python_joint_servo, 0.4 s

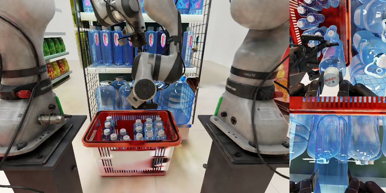R joints 33 42 29 -145 -122 93 -10, 364 -20 446, 94 -1 -35, 0 100 -3, 57. L joints -17 5 -25 -143 -18 154 -113, 359 -20 567, -1 -20 -98, 100 -7 0, 30. Camera -424 -3 735, 92 -2 -39, -2 -100 1
right.servo_j([0.570, 0.730, 0.504, -2.526, -2.129, 1.623, -0.182])
right.gripper.move(0.057)
left.servo_j([-0.295, 0.080, -0.439, -2.504, -0.307, 2.690, -1.972])
left.gripper.move(0.030)

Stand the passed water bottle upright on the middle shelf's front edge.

right.servo_j([0.577, 0.738, 0.500, -2.516, -2.125, 1.623, -0.185])
right.gripper.move(0.017)
left.servo_j([-0.298, 0.082, -0.443, -2.499, -0.297, 2.684, -1.979])
left.gripper.move(0.060)
